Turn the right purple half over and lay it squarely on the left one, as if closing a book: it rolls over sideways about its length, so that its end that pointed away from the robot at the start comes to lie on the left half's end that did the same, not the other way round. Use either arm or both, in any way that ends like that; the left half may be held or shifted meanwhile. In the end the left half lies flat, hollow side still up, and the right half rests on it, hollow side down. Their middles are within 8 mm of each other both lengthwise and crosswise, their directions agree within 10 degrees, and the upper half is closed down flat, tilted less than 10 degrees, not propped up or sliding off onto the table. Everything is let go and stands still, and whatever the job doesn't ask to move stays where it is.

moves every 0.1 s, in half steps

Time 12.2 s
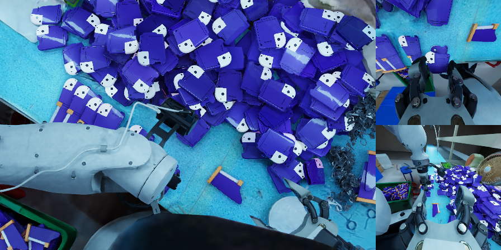C580 R532710260425502566566490575074e626653186 L487750273507600505583497444048e405671271

L495516485503496510490e512566450
L502510480
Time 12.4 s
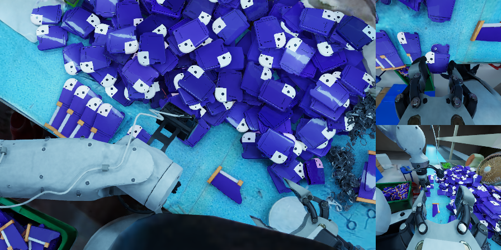C580 R532710260425502566566490575074e626653186 L486752272503600507583502445048e406679265

L503504495
hold
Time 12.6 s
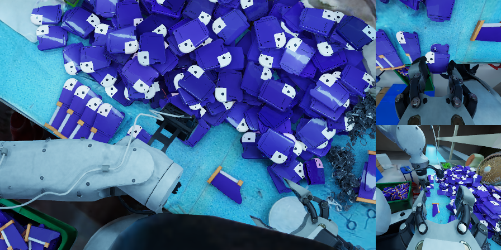C580 R532710260425502566566490575074e626653186 L486753271503600507584501445048e406680265

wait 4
L503518497
L505532494
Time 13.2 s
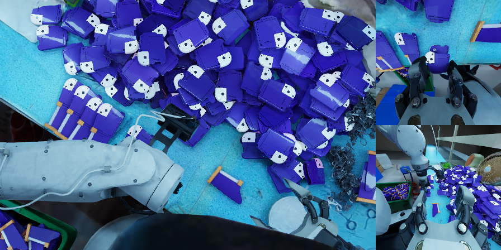C580 R532710260425502566566490575074e626653186 L487755271503600507584501445048e407681264

L502534493
L500530494498502501490
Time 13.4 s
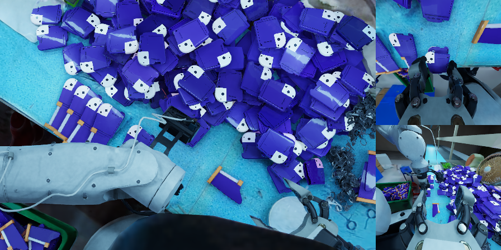C580 R532710260425502566566490575074e626653186 L487758271503600507583501445048e407682263

L501524496
L501514496
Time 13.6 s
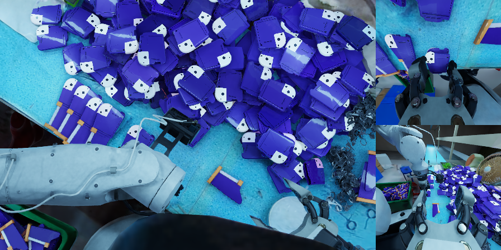C580 R532710260425502566566490575074e626653186 L487760271503600507583501445048e408683262

L501512496
L499514498
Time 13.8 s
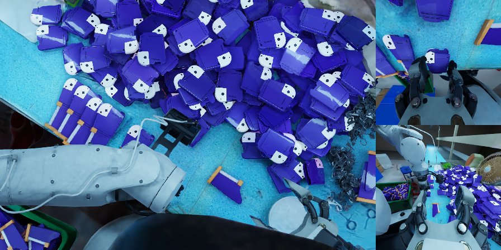C580 R532710260425502566566490575074e626653186 L487761271503600507583501444048e408684262

L499514498
L499514498
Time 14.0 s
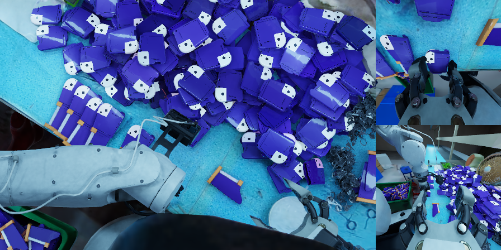C580 R532710260425502566566490575074e626653186 L487762271503600507583501444048e408684261

L499514498
L499510498
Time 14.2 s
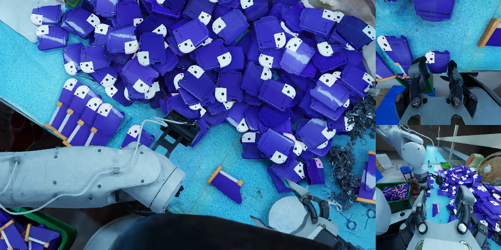C580 R532710260425502566566490575074e626653186 L487763271503600507583501444048e408685261

hold
hold
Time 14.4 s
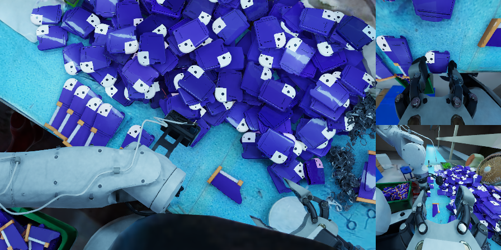C580 R532710260425502566566490575074e626653186 L487764271503600506583501444048e408685260

hold
hold
L499500498500500500514
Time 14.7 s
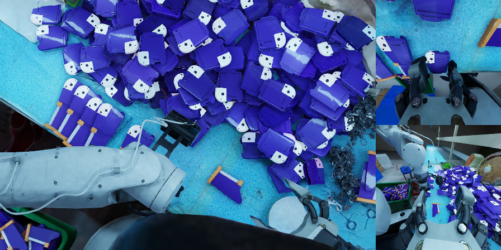C580 R532710260425502566566490575074e626653186 L487764270503600506583501444049e408685260

L499500498500500500514
L499500498500500500511
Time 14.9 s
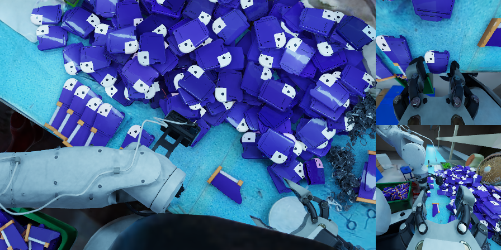C580 R532710260425502566566490575074e626653186 L487764270503600506583501444059e408685260

hold
hold
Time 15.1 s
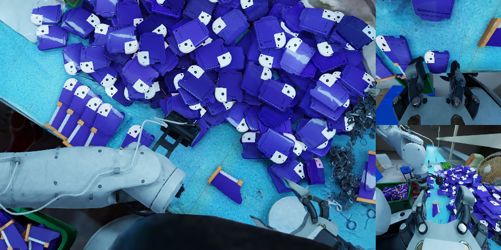C580 R532710260425502566566490575074e626653186 L487764270503600506583501444060e408685260

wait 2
L500480500
L500460500
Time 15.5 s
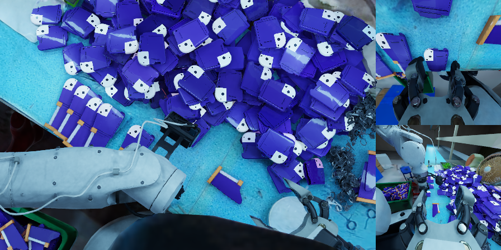C580 R532710260425502566566490575074e626653186 L487762269503600506583501445061e408684261

L502428506
L500408506
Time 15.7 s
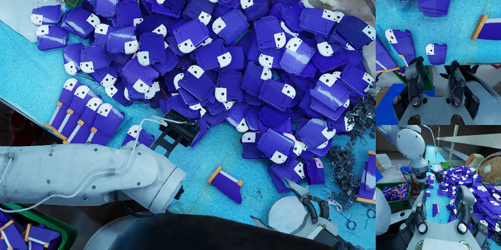C580 R532710260425502566566490575074e626653186 L487754269502600505583501445061e407682263

L503440510
L504480507
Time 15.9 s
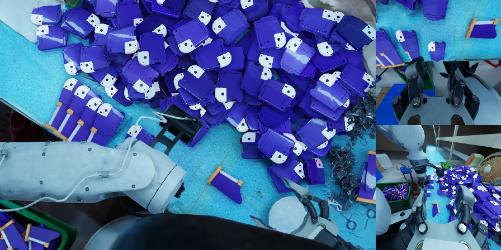C580 R532710260425502566566490575074e626653186 L487749270503600506583501444061e407680265

hold
hold
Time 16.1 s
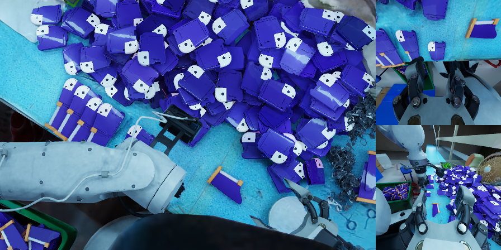C580 R532710260425502566566490575074e626653186 L487749270503600506583501444061e407680265

hold
hold
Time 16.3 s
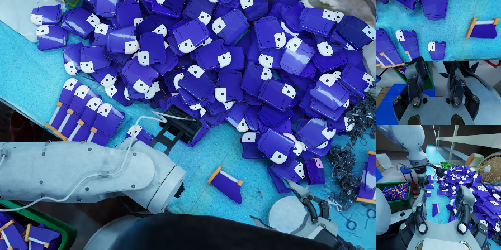C580 R532710260425502566566490575074e626653186 L487749270503600506583501444061e407680265

hold
hold
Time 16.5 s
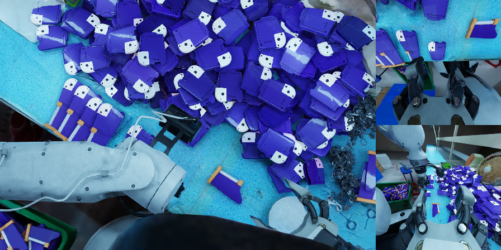C580 R532710260425502566566490575074e626653186 L487749270503600506583501444061e407680265

hold
hold
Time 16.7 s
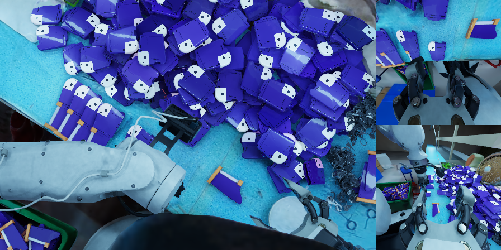C580 R532710260425502566566490575074e626653186 L487749270503600506583501444061e407680265

hold
hold
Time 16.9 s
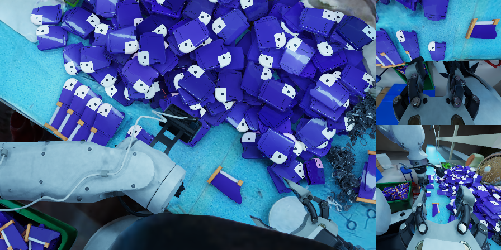C580 R532710260425502566566490575074e626653186 L487749270503600506583501444061e407680265

hold
hold
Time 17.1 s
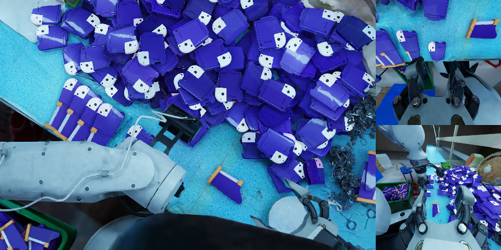C580 R532710260425502566566490575074e626653186 L487749270503600506583501444061e407680265

done
